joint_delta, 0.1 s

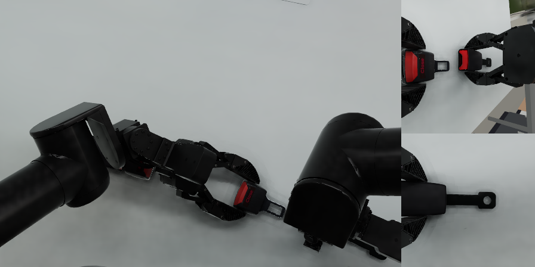R joints -72 -24 130 -99 89 -56 29, 201 -197 19, -5 -20 -98, -97 22 1, 50. L joints -8 20 -46 -66 -13 -16 -51, 217 -56 22, -17 -81 -56, -98 20 0, 53. Camera 160 9 970, 15 3 -99, 21 -98 0

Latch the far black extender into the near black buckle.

R500500500500500500500458 L494490496496496515496460
